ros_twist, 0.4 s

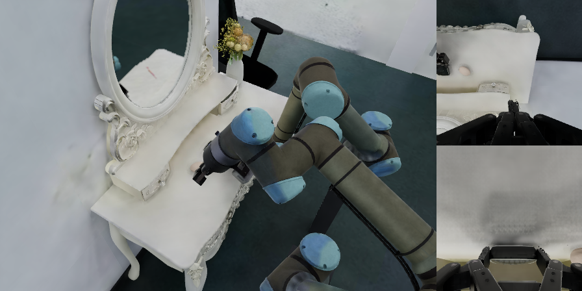R 524 9 18, 85 0 -53, 0 100 0, 67. L 370 369 407, 47 0 -88, -2 100 -1, 0. Camera 60 790 1158, 33 -55 -77, -85 -52 1

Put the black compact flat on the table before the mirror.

right_twist: {linear: {x: 0.000, y: 0.000, z: -0.006}, angular: {x: 0.00, y: 0.00, z: 0.00}}
right_gripper: {position: 0.051}
left_twist: {linear: {x: 0.000, y: 0.000, z: 0.000}, angular: {x: 0.00, y: 0.00, z: 0.00}}
left_gripper: {position: 0.000}
